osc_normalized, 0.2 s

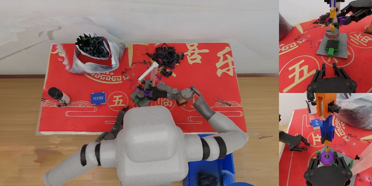R 352 -20 132, 23 89 -39, 97 -24 1, 40. L 280 97 45, 81 -49 -33, -52 -86 0, 22. Camera 0 44 1200, 32 -1 -95, -5 -100 0

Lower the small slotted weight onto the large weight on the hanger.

[0.015, 0.020, 0.011, 0.000, 0.000, 0.000, 1.00, 0.000, 0.000, 0.000, 0.000, 0.000, 0.000, 0.37]
